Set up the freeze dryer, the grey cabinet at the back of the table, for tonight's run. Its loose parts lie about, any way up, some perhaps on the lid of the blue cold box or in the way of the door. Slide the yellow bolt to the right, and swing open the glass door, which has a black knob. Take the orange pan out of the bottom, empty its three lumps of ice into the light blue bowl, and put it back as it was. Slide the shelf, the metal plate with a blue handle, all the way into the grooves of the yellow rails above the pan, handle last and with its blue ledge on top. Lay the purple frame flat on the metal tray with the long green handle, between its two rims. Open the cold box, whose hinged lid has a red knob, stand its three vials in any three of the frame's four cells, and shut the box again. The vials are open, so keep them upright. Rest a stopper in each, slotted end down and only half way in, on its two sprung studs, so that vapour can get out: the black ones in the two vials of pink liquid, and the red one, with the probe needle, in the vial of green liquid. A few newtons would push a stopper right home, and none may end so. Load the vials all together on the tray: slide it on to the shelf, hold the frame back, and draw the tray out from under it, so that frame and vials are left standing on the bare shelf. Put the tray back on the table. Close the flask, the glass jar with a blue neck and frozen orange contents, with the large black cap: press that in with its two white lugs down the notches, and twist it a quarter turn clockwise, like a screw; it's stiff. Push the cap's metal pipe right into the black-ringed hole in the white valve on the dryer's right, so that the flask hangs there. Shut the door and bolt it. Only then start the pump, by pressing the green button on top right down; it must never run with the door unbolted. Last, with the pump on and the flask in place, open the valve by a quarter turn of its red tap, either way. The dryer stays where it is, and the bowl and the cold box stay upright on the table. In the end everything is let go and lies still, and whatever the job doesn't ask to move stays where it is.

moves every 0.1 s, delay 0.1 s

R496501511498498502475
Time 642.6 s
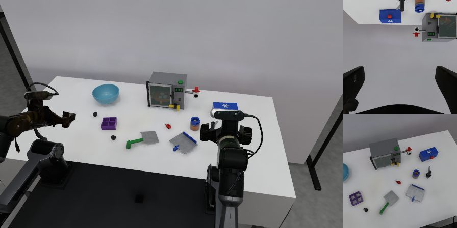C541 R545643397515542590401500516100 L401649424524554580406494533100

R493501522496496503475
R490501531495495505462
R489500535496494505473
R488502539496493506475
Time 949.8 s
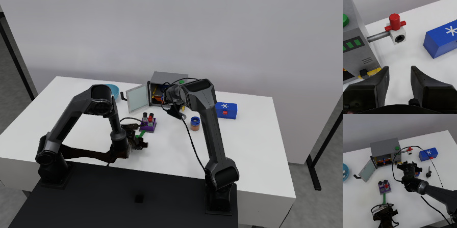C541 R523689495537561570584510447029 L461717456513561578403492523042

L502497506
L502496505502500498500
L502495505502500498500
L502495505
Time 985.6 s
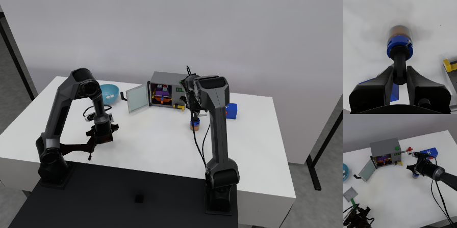C541 R532697479521594527421501561017 L419706467473558577405495471038

R501503497
R501503497
R501502497
R500502497
R500502497
R500502498
R500502498
R500502499
R500502499
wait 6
R500500501 L511494502501507498512
R499500502 L522488504502514495512
R499499504 L532483505503520492518
R499499506 L538480505503523491512
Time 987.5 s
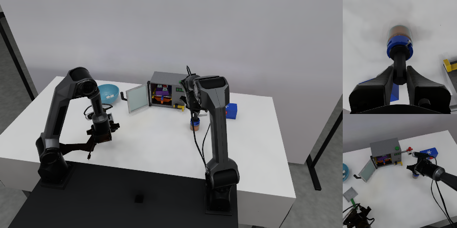C541 R532697479521594527421501561017 L424703468484558580402499481054

R499499506 L543481506504523490510
R499499505 L544483506503523489500
R499499505 L530490504502515492500
R499499505 L531494504501515493500
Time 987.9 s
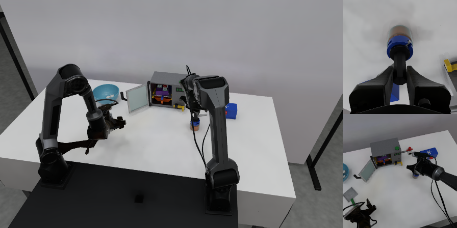C541 R532697479522594526421501561017 L437697469511555583401510507064

R499499505 L534497504501517493500
R499499505 L528498504501514494500
R499499504 L534499505500516494507
R499499503 L539501506500518494507
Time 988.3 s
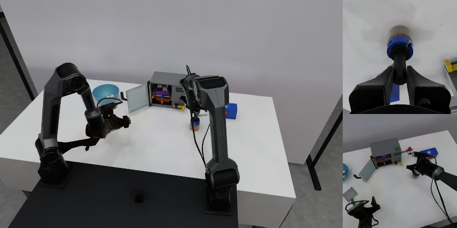C541 R532697480522594525421502561017 L445697470526553580404515522067

R499499503 L533502506500514495500
R499499503 L536506505500516495500
R500499502 L539508505499517495500
R500499502 L534508505499515495500
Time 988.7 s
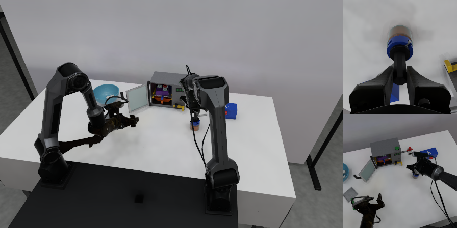C541 R532697480522594525421502561017 L456698472543551574410520538070

R499499502 L537507505500517495500
R499499502 L540508505500518494500
R500499502 L533507505500515495500
R500499502 L536506505501517494500
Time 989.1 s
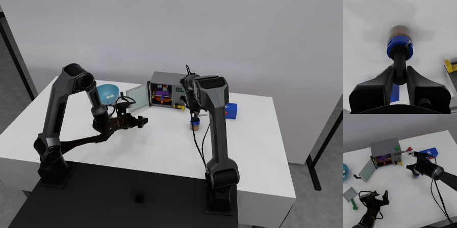C541 R532697480522594525421502561017 L468700473559549564420525554070

L539507505501518494500
L532506505501515495500
L535505504502517495500
L537506505503519495500
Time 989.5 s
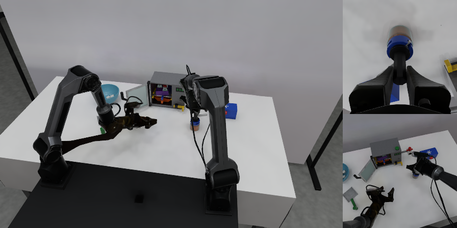C541 R532697480522594525421502561017 L478702475572544554432528567070

L528505505502514496500
L530506503503516496500
L533508504504518496500
L539508506506522495500
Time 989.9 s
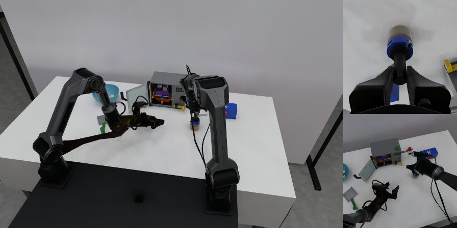C541 R532697480522594525421502561017 L489704476583539541447528580070

L540508505507523495500
L538508504509523496500
L536508503510522497500
L534508503512521497500
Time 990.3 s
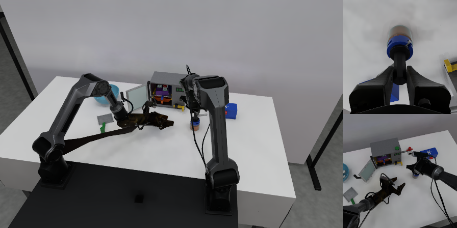C541 R532697480522594525421502561017 L502706478593531521471522593070

L532508503512520498500
L530509504514520498500
L529508504515519498500
L528509504516518499500
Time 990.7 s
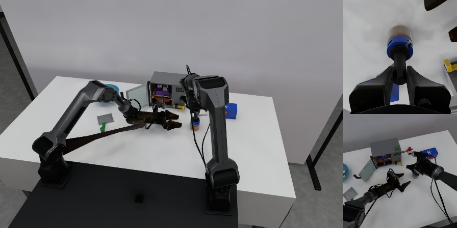C541 R532697480522594525421502561017 L513708479597525504494507600070

L528508503516517499500
L528508501511512500500
L525509500506506500500
L522509498502503501500
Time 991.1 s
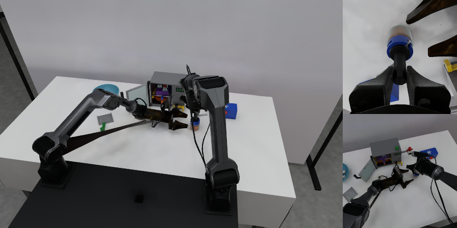C541 R532697480522594525421502561017 L522710481597524494508492599070

L519508497
L516507498
L513506500
L510505500
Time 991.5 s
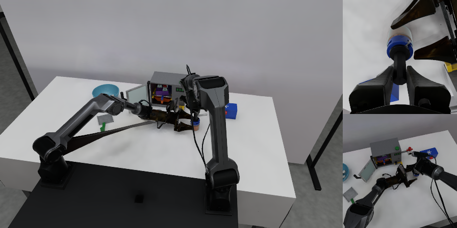C541 R532697480522594525421502561017 L527711480597524492510491599070

L509505500
L509505500
L509504500
L509504500
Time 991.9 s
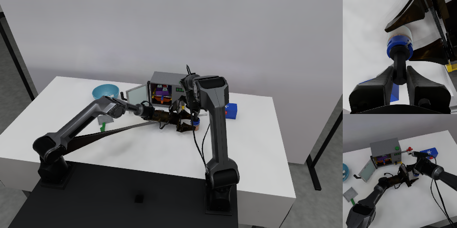C541 R532697480522594525421502561017 L530712480597524492510491599070

L506504500
L504503501
L501503501
L501503501
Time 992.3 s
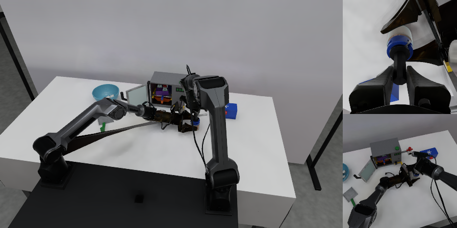C541 R532697480522594525421502561017 L532713480597524492510492599070

L501503501
L501503501
L500502501500500500460
L500501500500500500460
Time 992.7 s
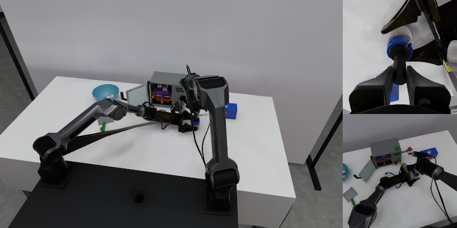C541 R532697480522594525421502561017 L532713480597525493510492599057

L500500500500500500460
L500500500500500500460
L500500500500500500460
L500500500500500500460
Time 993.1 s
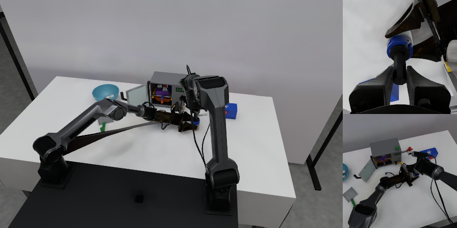C541 R532697480522594525421502561017 L532713480597525493510492599050

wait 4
R500500500500502499490 L500500500500497500490
R500500500500503499490 L500500500500494499490
R500500499500506499490 L500500500500489500490
R501500499500508499490 L500500500499485500490
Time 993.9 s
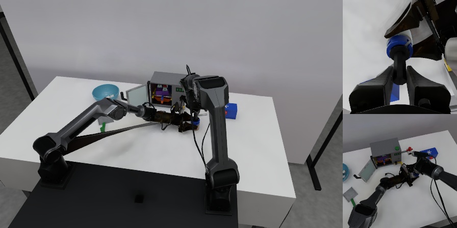C541 R531697480522594525422501563017 L532713481597525498504492600050

R501500498499510499490 L500500500499482500490
R501500498499510500490 L500500500499481499490
R501500498499510500490 L501500500500481499490
R502500497499510499490 L501500499500481500490
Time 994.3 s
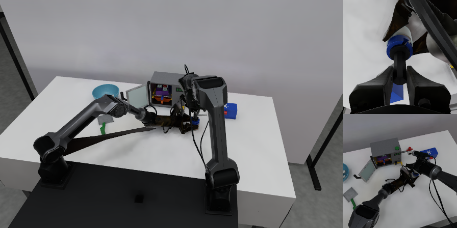C541 R531697481524594524429501570017 L532713481595524518484492598050

R502501496499511499490 L501500498499482500490
R502501495499511499490 L501500497499482500490
R503500495498511499490 L500500496499482500490
R503500494498511499490 L500500496499482500490
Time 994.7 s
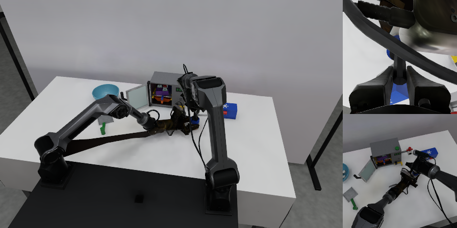C541 R531697481526594522436500577017 L531713482589524538463492593050

R502501494498511499490 L501500495499482500490
R502501494498511499490 L501500495499482500490
R502500494498511499490 L501500495499482500490
R503500493497511499490 L500501494499482500490
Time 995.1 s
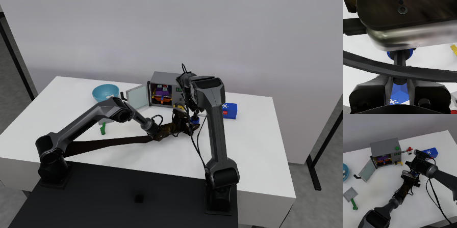C541 R531697481528594519445500583017 L532713482580524555445492583050

R503501494498511499490 L500501495499482500490
R502501495498511499490 L500500496499482500490
R501500495498511499490 L499500497500482500490
R501500496499511499490 L498501498500482500490
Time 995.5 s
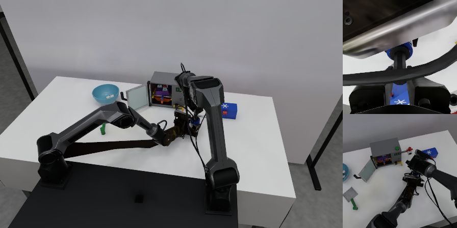C541 R531697481530594515454501589017 L532713481567525570430492571050

R501500496499511500490 L498501498500481500490
R500500496499511500490 L497500498500481500490
R500500497499511500490 L496500498499481500490
R500500497499511500490 L496501499499480500490
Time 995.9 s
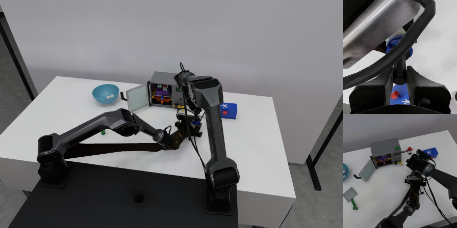C541 R532697480532594511462502592018 L533713481552525582417492555050

R499500497500511500490 L496501499500483500490
R499500496501514501490 L496500497500486501490
R498500495501514502490 L495501497500491501490
R498500495501512502490 L495501496501495501490
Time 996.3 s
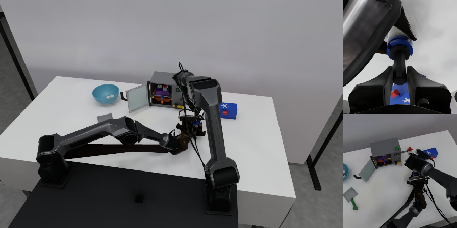C541 R532697481534593510462504593019 L533713482540526588410493543050

R497499496502506502490 L495501496501497501490
R497499496502500502490 L496501497501497501490
R498499496501496502490 L496501497
R498498496501493502490 L497500497
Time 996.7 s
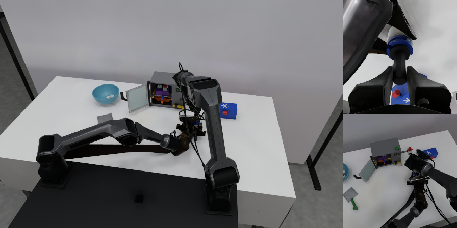C541 R532697480534594511462503592018 L532713481538525589409492541050

R498498497500495502490 L498500499
R499498498500497501490
R500498499
R501498499
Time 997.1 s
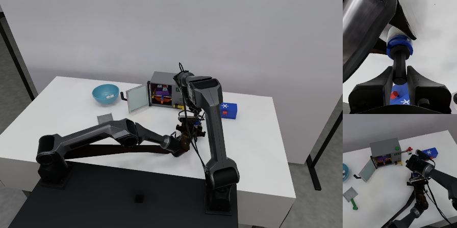C541 R531697480532594512459503591018 L532713481536525590408492539050

R501498499
R501498499
hold
hold
hold
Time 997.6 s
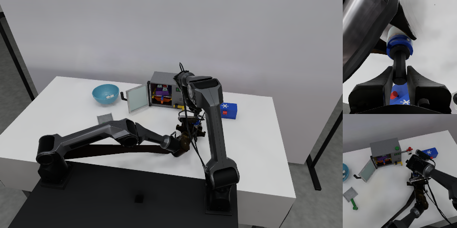C541 R531697480532594512458502591018 L532713481536525590408492539050

hold
hold
L501500500500501500518
L501500500500501500518
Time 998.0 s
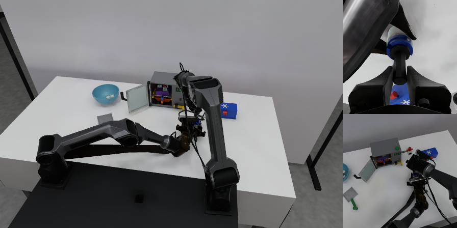C541 R531697480532594512458502591018 L532713481536525590409492540051

L500500500500500500516
hold
L501498501
L501498501
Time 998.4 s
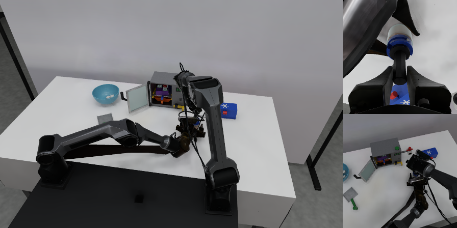C541 R531697480531594512458502591018 L532714481537525590409491540067

L501498501
L498496493
L494496485
L494496486
L494492486
L494490488
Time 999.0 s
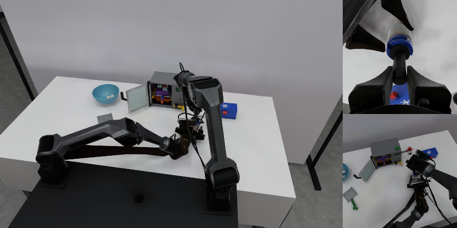C541 R531697480531594512458502591018 L531715476538527589409491541067

L492490489
L492491490
L494492494
L495492496
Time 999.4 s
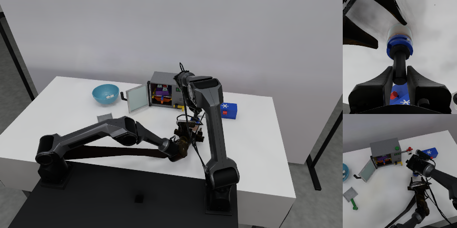C541 R531697480531594512458502591018 L529714472538527589409491541067

L495492496
L494492494
L494492493
L495492494
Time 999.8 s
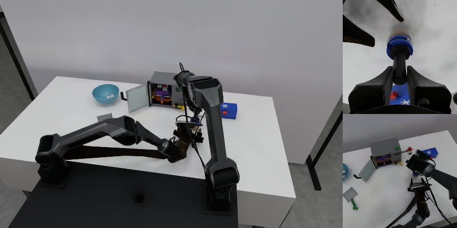C541 R531697480531594512458502591018 L528713470537527589409491541067

L496493498
L496493500
L496494502
L496494502
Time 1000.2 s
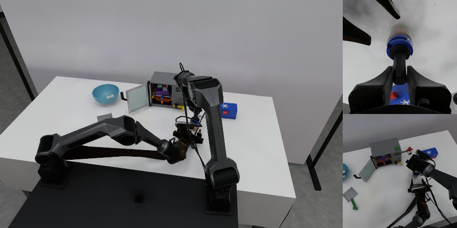C541 R531697480531594512458502591018 L528713469538527589409492541067

L497494502
L498495501
L499496501
hold
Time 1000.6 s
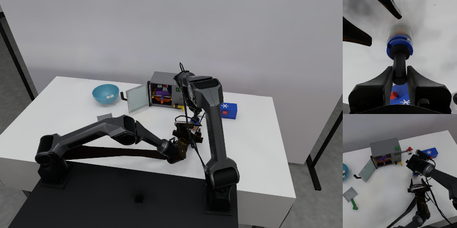C541 R531697480531594512458502591018 L527711469537525590409492540067

hold
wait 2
R500488500
R500475499500499500490
R500472501498491501490
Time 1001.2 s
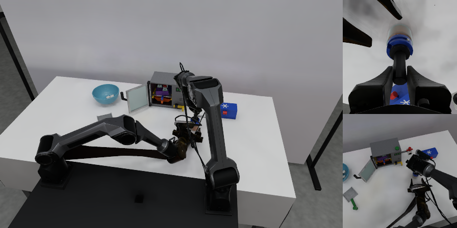C541 R531697479531594512458503591018 L527711469536525590409492540067

R500471505497484502490
R501480508496478503490
R501488508496476504490
R500493507497475504490
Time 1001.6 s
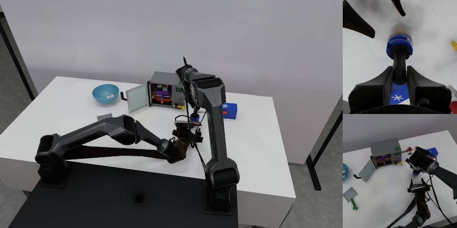C541 R531691480525596512441506581018 L527711469536525590409492540067

R499493509498475504490
R498493511500474504490
R498494512501473503490
R498493513502473503490
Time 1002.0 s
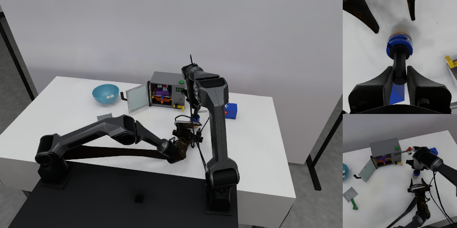C541 R532692481517598512421506562018 L527711469536525590409492540067

R498493512502473503490
R498494511503474503490
R498494512504474503490
R498493513505474502490
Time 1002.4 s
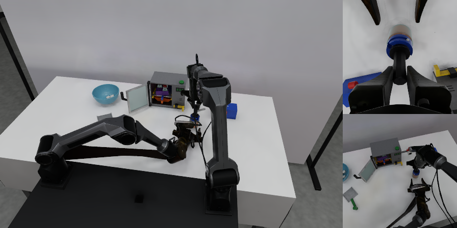C541 R532692483509598515407503537018 L527711469536525590409492540067

R498493512506474502490
R498494510505482501490
R498494508504491501490
R499493506503497500490
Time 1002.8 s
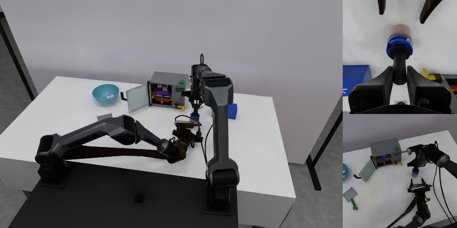C541 R532692485503598518401500516018 L527711469537525590409492540067

R499493506503499500490
R499493506503499500490
R499493506503499500490
R499493505503499500490
R499494505503499500490
